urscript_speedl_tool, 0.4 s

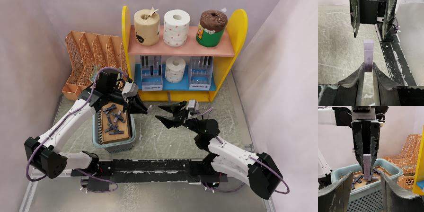R 25 630 347, -86 -44 25, 26 4 97, 46. L -37 647 361, 96 20 -21, -20 -6 -98, 12. Camera 951, 3 86 51, 100 -3 0

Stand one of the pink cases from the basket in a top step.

speedl(in_tool([0.001, 0.000, 0.046, 0.05, -0.01, 0.03]), a=5) # right
rq_move(124) # right
speedl(in_tool([0.000, 0.000, 0.000, 0.00, 0.00, 0.00]), a=5) # left
rq_move(255) # left
